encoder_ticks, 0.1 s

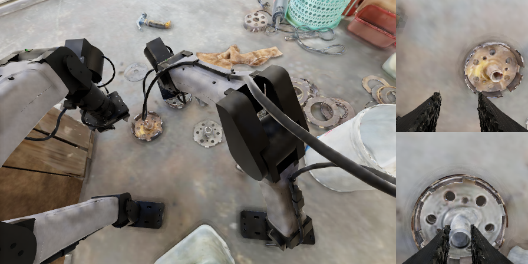R joints 42 129 102 -36 11 15, 424 124 58, 46 16 -87, 39 -92 4, 23. L joints 9 81 62 -65 -5 -32, 251 270 120, 9 10 -99, 65 -76 -2, 42. Camera 57 -4 554, 38 6 -92, 8 -100 -3
2525,3515,3212,1640,2169,2222,23,2151,2972,2759,1308,1993,1685,42

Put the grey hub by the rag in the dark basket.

2523,3513,3216,1640,2164,2217,0,2151,2972,2759,1308,1993,1685,42
